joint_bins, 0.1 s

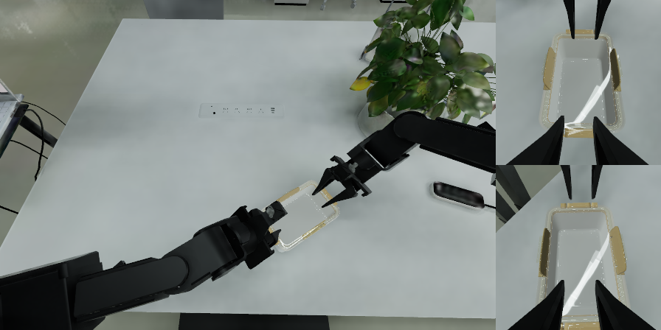R joints -49 44 79 -86 -8 67 -14, 406 -145 105, -38 64 -67, 86 51 0, 32. L joints 11 -30 -73 117 18 16 -43, 340 -26 106, 41 -64 -66, -85 -52 -2, 30. Torso joints 40. Base. Camera 221 27 593, 49 0 -87, 1 -100 0

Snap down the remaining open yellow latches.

132 124 128 128 128 127 126 90 127 129 128 123 128 128 133 76 128 128 128 128
